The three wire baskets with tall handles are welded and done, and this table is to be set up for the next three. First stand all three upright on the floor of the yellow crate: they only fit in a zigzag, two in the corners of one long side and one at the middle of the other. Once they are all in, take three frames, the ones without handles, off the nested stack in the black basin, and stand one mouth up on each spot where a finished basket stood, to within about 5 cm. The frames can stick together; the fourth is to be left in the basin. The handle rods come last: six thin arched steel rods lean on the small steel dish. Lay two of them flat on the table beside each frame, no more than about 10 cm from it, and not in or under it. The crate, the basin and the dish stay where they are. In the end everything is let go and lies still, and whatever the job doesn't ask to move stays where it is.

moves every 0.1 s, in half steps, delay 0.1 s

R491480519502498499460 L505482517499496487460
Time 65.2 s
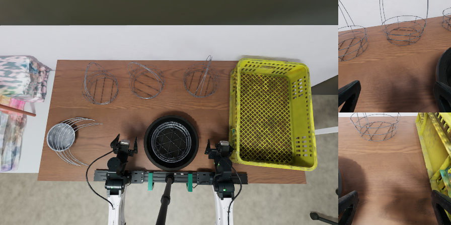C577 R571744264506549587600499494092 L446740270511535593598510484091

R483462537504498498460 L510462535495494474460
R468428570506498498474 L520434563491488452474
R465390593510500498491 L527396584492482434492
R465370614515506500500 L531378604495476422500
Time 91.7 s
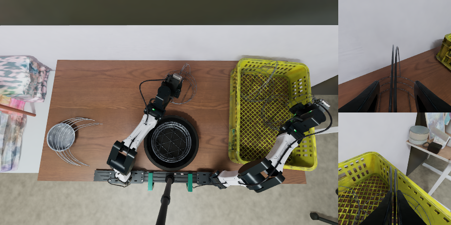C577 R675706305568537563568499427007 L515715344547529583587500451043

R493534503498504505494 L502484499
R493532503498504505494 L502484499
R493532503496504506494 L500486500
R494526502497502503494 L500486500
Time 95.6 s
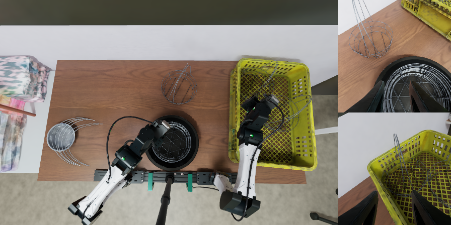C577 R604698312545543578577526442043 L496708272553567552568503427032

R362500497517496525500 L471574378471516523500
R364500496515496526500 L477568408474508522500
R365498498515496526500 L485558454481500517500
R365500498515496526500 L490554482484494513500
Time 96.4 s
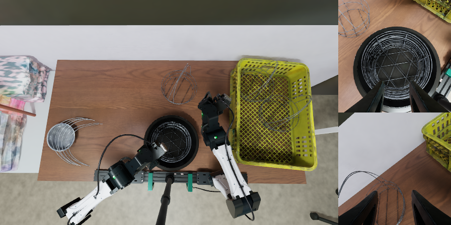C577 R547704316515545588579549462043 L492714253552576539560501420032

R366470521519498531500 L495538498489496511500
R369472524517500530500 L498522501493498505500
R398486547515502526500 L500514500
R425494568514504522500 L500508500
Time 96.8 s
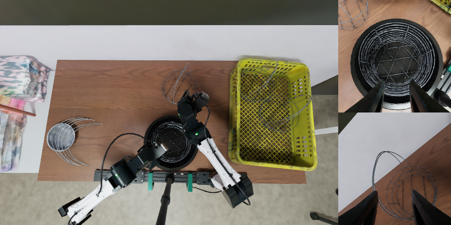C577 R524705322505541591574560469043 L492717253549579537561500421032

R466500575509506516500
R486500571507504512500
R499486544508502510500
R506478526508502508500
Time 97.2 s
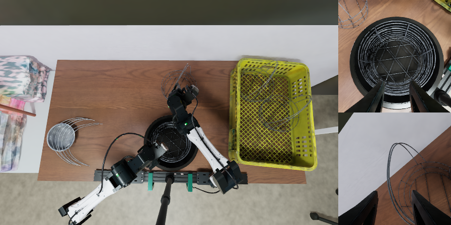C577 R519709331505541591572562469043 L492717253549579537561500421032

R510472513508502508500
R509472511508502508500
R509474511507502506500
R509474511507502506500
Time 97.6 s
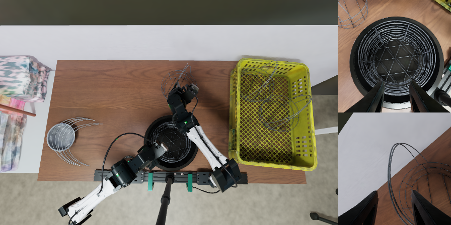C577 R520708331504540592571563469043 L492718253548579537561500421032

R508478510507502506500
R504486505
R503494501
R500496500
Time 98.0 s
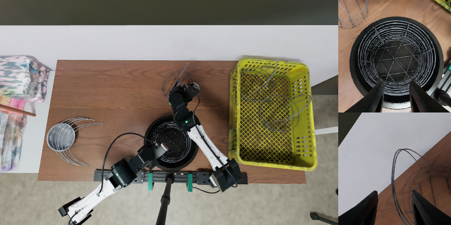C577 R520707332504538592570565470043 L492717253549579537561500421032

R502494499
R502496499
R502496499
R501496497
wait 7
R503504512
R505510526
R508522555
R505538580
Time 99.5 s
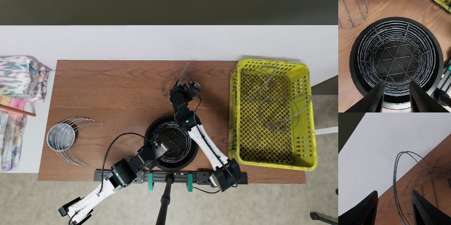C577 R522704337505535594567568471043 L492717253549579537561500421032

R501554584494500496500
R498560577491498495500
R493544555493496494500
R493530540496496495500
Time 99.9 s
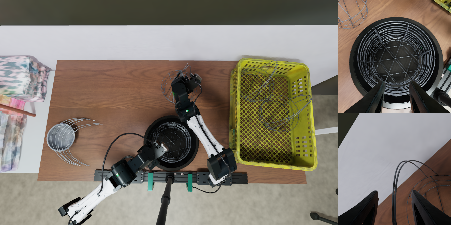C577 R523710347506537593567568469043 L492717253549579537561500421032

R493522525496496495500
R492524518496496495500
R495526513495496493500
R495530513495498493500
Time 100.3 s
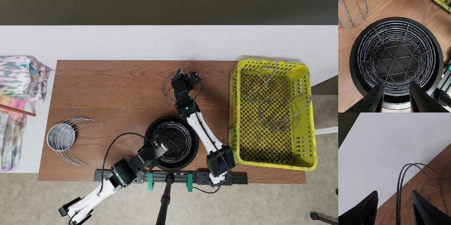C577 R523709349505536593567568470043 L492717253549579537561500421032

R495530513495498493460
R496530512495498493460
R497526508495498493480
R495528504493498494500
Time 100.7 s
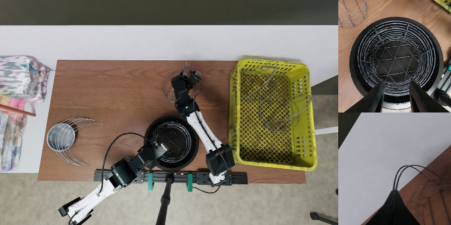C577 R523709350506535594568567470000 L492717253549579537561500421032

R492526501494498496500
R493526499495498498500
R495506493493498499500
R498486490493498499500
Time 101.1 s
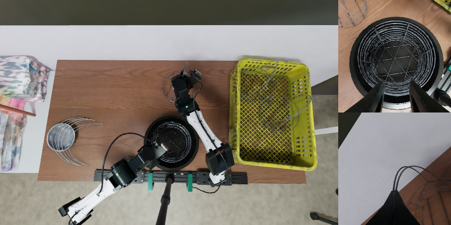C577 R523709350506535593568567470000 L492717253549579537561500421032

R502432480
R505378472
R507342469509498505500
R507316471519500509500
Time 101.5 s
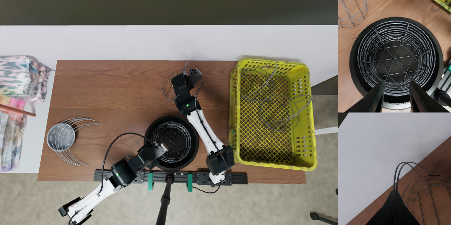C577 R524704348507545589572560464000 L492717253549579537561500421032

R509350475519502509500
R510386478519502509500
R510420478516502508500
R510432478514502507500
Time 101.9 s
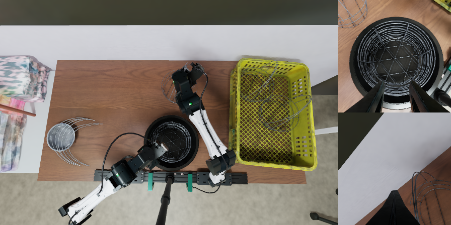C577 R524694348506543590571562466000 L492717253549579537561500421032

R510432478514502507500
R510432478513502505500
R509438479511502506500
R506452484509502505500
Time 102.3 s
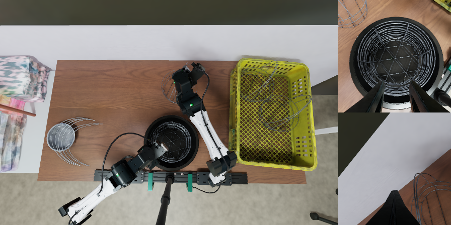C577 R525689346505540592570564468000 L492717253549579537561500421032

R503474492505502502500
R500494500
R498504501
R498504501
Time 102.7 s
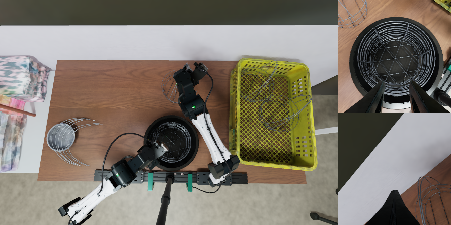C577 R525685345505537593569566470000 L492717253549579537561500421032

R498506501
R499504503
R499506503
R499504503
R499506503
R499506503
R499506503
R499506503
R499506503
R499506503
R499506503
R499506503
R499506503
R495506487498500501540
R490506472498500501540
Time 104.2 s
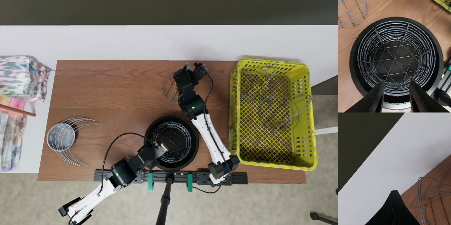C577 R525684345506537593569566469016 L492717253549579537561500421032

R486518445498500501527
R489530422500500500505
R497538425
R504546438
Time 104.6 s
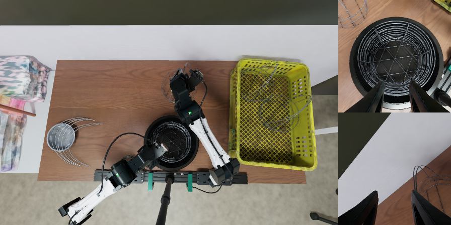C577 R520691336503538592570565470043 L492717253549579537561500421032

R512566460
R511584476
R511570485
R512548486
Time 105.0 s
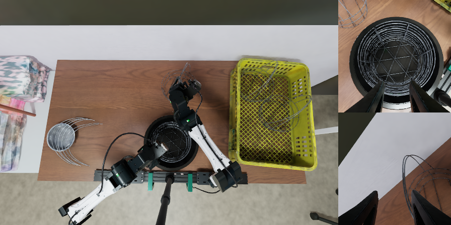C577 R520703333504538593569566470043 L492717253549579537561500421032

R510520487
R508512488
R508506488
R508502488
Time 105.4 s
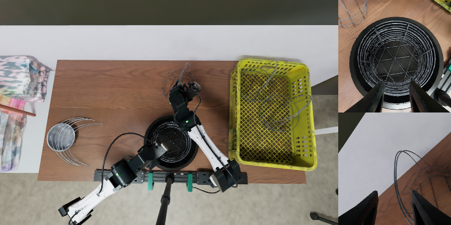C577 R521705333505538593569566470043 L492717253549579537561500421032

R508504488
R508502488
R507498491
R504490494
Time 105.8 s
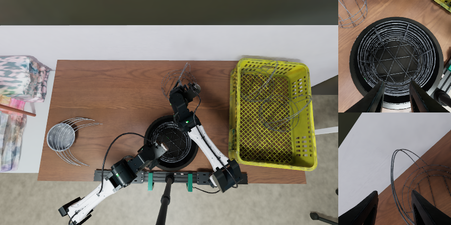C577 R521706331505538592569565469043 L492717253549579537561500421032

R503490497
hold
hold
R500504500
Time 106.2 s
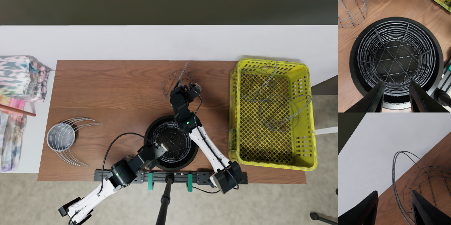C577 R522705331505537593569566470043 L492717253549579537561500421032

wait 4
R501508517498500496500
R501516532497498493500
R502528566497496488500
R499540596498494484500
R507540604498494484500
R507536595496492486500
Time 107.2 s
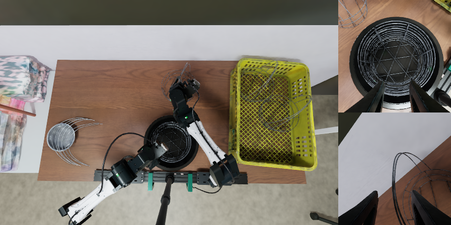C577 R522710341507538592572562469043 L492717253549579537561500421032

R502518571498492490500
R499506555500492494500
R498502538500494496500
R501504528
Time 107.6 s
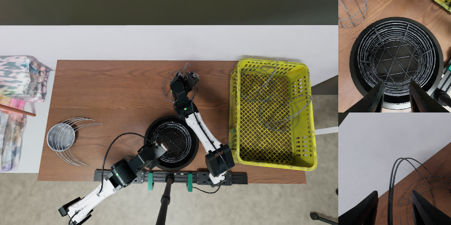C577 R522712348506538592575560471043 L492717253549579537561500421032

R501506523
R503508523
R503506523
R503508523
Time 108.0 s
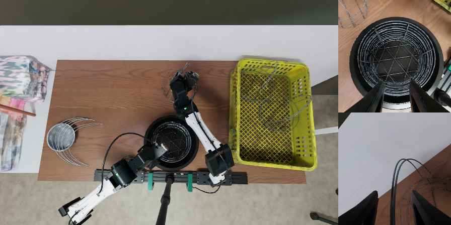C577 R522712349506538592575559471043 L492717253549579537561500421032

R502508516
R500504511
R498498505500498500460
R499496503501500502460
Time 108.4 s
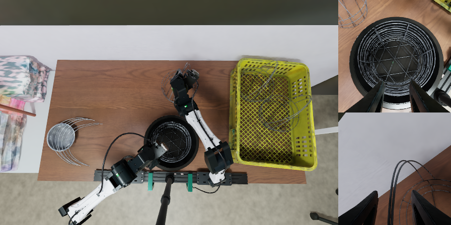C577 R522713351505538592576559472014 L492717253549579537561500421032

R501500502500500500481
R503500501500502500492
R504500500500502500492
R504500500500502500492
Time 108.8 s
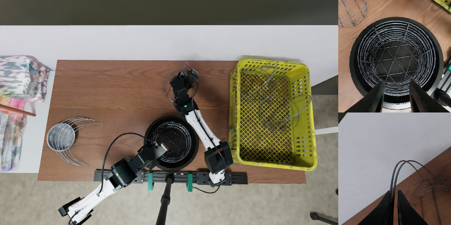C577 R521713351504538592576559472008 L492717253549579537561500421032

R505480496
R508460492
R509408481
R512358471
R513328469511500506492
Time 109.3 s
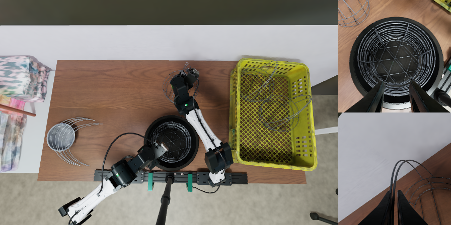C577 R522709350506545589578554468008 L492717253549579537561500421032

R511314465518500508492
R511354469518500508492
R509400475516500506492
R507442480510500504492
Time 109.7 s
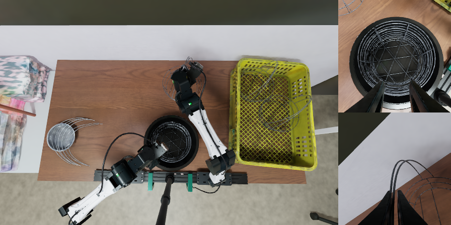C577 R523690348505540592576557471008 L492717253549579537561500421032

R507462480505502502492
R505462481505502502492
R506458482508500503492
R505458487509502505492
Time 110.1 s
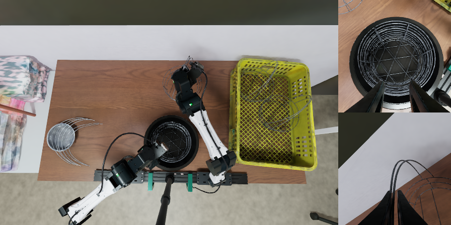C577 R524688346505540592576557471008 L492717253549579537561500421032

R502470490506502504492
R498490496
R496506502
R497510503
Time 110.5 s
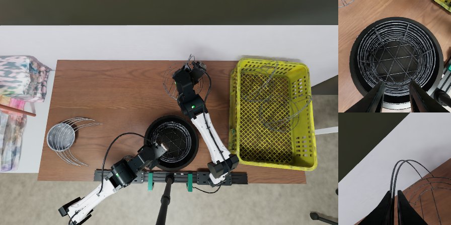C577 R525684346506537593576559472008 L492717253549579537561500421032

R499510503
R499510503
R499510503
R497510503
R499510503
R499508503
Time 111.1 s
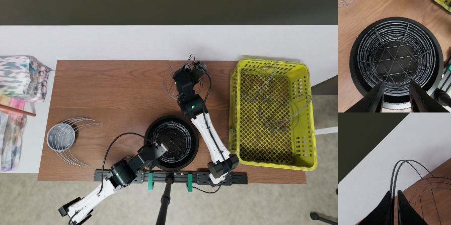C577 R525684346506537593575559471008 L492717253549579537561500421032

R499508503
R499508503
R497508503
R499508503
R499508503
R499508503
R497508503
R497508503
R499506503
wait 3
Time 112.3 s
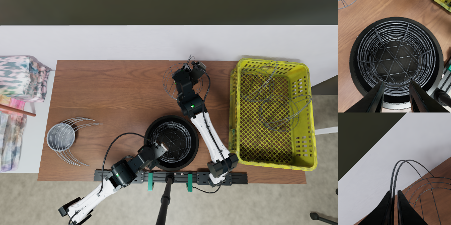C577 R525686346506538592575559471008 L492717253549579537561500421032

R513490475
R526484452
R552474407500496500492
R570452373
R582432353507494506492
R587432351504496505492
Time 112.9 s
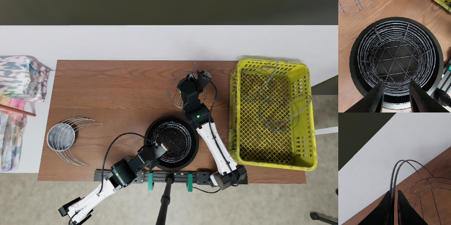C577 R535680326505539592575559471008 L492717253549579537561500421032

R587452355
R579470363498494501492
R576478366498492501492
R575478369498492501492
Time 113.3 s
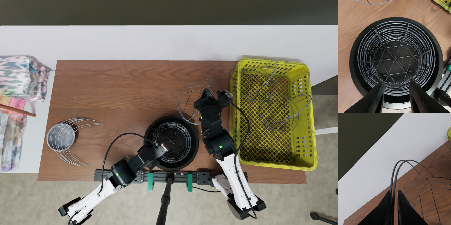C577 R550672302505539592574560471008 L492717253549579537561500421032

R581480377498498501492
R587486388498504501492
R600498408497516499492
R611508423495524498492
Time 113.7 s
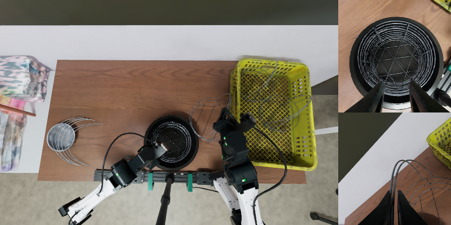C577 R566666284511539592571562466008 L492717253549579537561500421032

R622514440495532498492
R630518448495538498492
R631518451495538498492
R630524454493538499492
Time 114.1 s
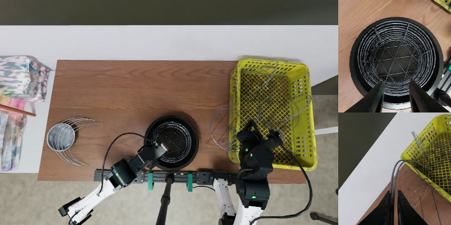C577 R592665273538538584557562446008 L492717253549579537561500421032

R629524457494536500492
R626522458494536500492
R628518464496534500492
R632520473496534502492
